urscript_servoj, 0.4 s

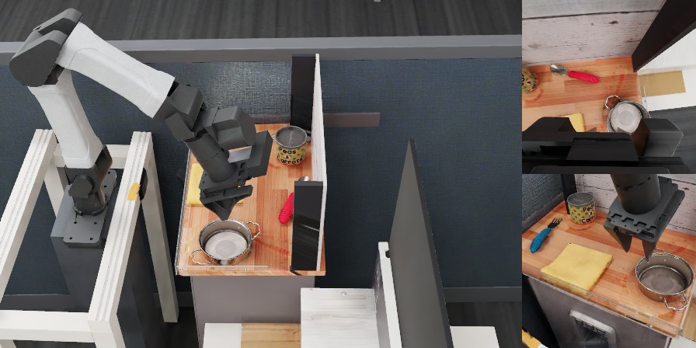R joints -9 80 50 -34 -1 -3, 277 -44 64, 42 -5 -91, -11 -99 0, 41. Camera 391 -950 1093, -3 70 -72, 100 4 -1
servoj([-0.1619, 1.4034, 0.8649, -0.5936, -0.0215, -0.0493])
rq_move(115)

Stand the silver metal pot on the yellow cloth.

servoj([-0.1612, 1.4635, 0.8217, -0.5171, -0.0172, -0.0499])
rq_move(116)
